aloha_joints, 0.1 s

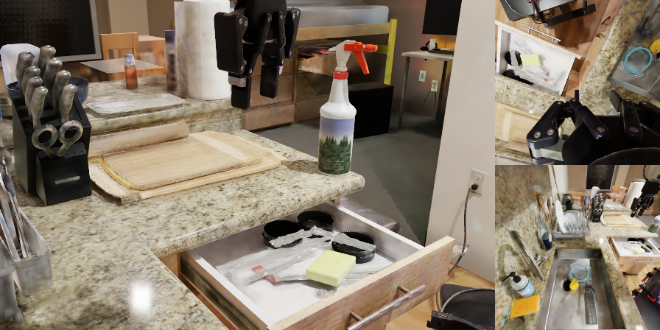R joints -1 -21 7 -128 0 112 20, 461 48 308, 8 -4 -100, 26 97 -2, 59. Camera 306 559 423, 29 -89 -35, -95 -31 0
[-0.019, -0.371, 0.128, -2.238, -0.004, 1.959, 0.344, 0.67]

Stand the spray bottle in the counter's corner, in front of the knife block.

[-0.080, -0.476, 0.013, -2.328, -0.050, 2.009, 0.191, 0.67]
